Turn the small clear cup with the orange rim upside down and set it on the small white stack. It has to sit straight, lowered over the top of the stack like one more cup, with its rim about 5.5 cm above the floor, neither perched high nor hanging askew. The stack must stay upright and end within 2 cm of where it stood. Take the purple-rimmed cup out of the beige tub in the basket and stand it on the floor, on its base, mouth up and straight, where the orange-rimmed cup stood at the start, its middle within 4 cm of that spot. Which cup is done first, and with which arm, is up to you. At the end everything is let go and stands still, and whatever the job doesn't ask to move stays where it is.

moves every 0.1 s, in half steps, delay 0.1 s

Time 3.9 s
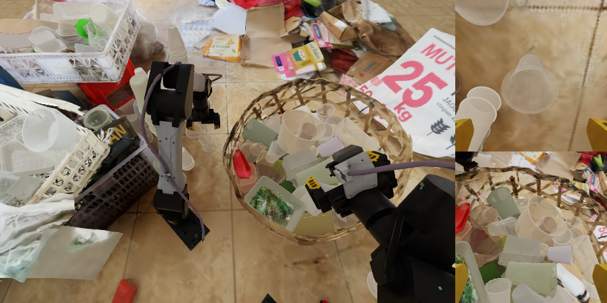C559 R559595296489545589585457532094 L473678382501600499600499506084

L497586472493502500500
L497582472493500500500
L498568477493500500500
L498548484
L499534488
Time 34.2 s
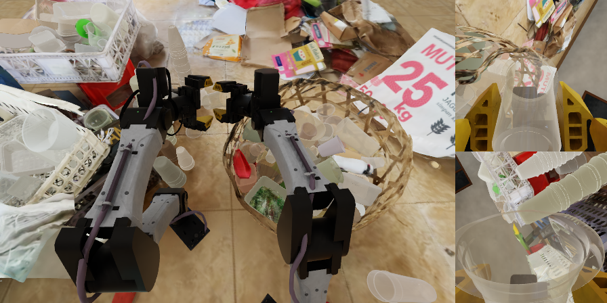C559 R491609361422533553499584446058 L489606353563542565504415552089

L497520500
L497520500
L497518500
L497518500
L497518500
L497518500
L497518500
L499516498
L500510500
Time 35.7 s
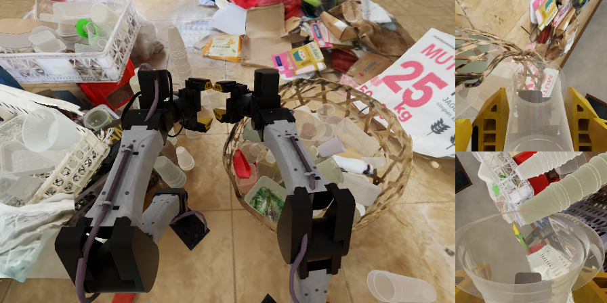C559 R491609361422533553499584446058 L489608353562544565504415553086

L504492502500502500488
L503492500500502500488
L503492500500500500488
L501492502500500500488
L501492502500500500488
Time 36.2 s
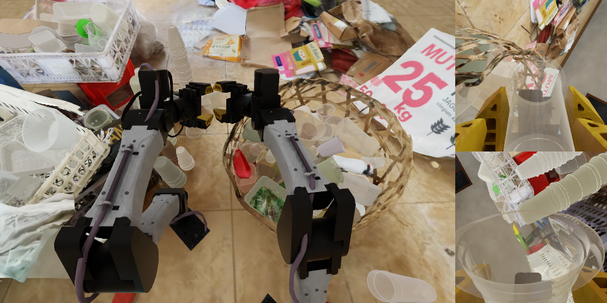C559 R491610360422533553499584446058 L490608353562544565505416553060

L500492503500500500488
R502496503 L501492502500500500488
R502494503 L503492500500502500488
R502492503 L502494499497502500488
R502494503 L502494499497502500494
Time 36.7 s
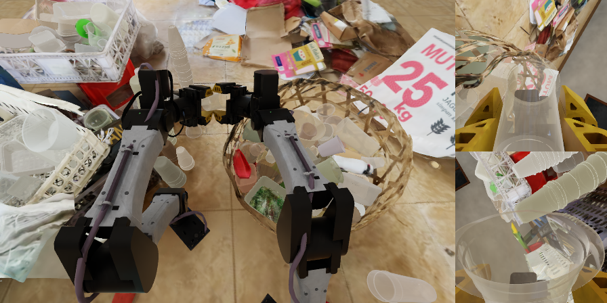C559 R491611360421533551500584445058 L489608353561544566505415553047

R502492503 L502494499499502498494
R502494503 L502494499499502498494
R502494503 L502494499497502500504
R502494503 L502494499
R502494503 L502494499
R503494505 L503494500
R502494503 L503494500
R502494503 L502494499
R502494503 L502494499
R502492503 L502494499
R501494502 L502494499
R501492502 L503494500
R501494502 L503494500
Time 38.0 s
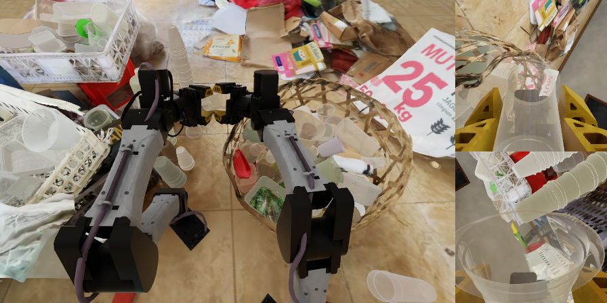C559 R491611360421533551499583445058 L489608353561545565505415553047

R502494503 L503494500
R502494503 L503494500
R502494503503502500530 L503494500500502497506
R501494502504502499530 L503494500
R501496502502502499516 L503492500
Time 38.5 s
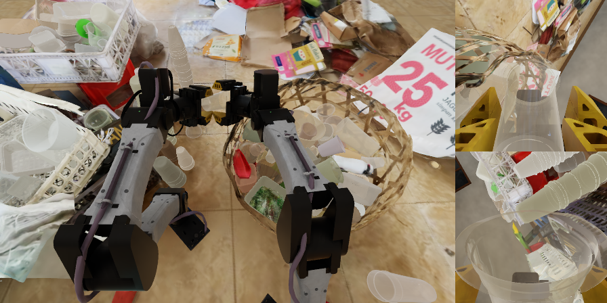C559 R491610360421533552499584446079 L489608353561546565505416554047

L503492500
L503492500
L501492502
R526490481500504500500 L501494502
R550480464500508500500 L501494502
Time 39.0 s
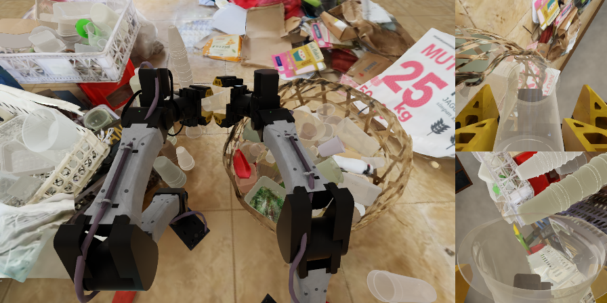C559 R491610361422532553498584446087 L490608353562545564505416554047

R584466435500514500500 L477504512498508511500
R614434419506520501500 L451516525495518523500
R627418406510524500500 L416532530495534541500
R625424400510524500500 L397548527498550556500
R618452396506522501500 L387558521505562563500
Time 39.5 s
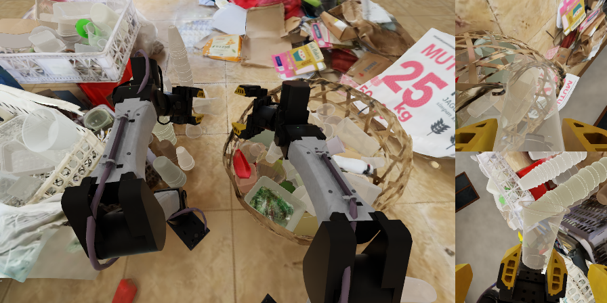C559 R510606347428534561492583445087 L480614354560562550516429569047

R614474394503522500500 L383558522513572567500
R611488391502520499500 L387576517511572571500
R606488387503518500500 L391594512504570574500
R601486383504516499500 L409600504495568575500
R597490381503514500500 L420600498487564575500
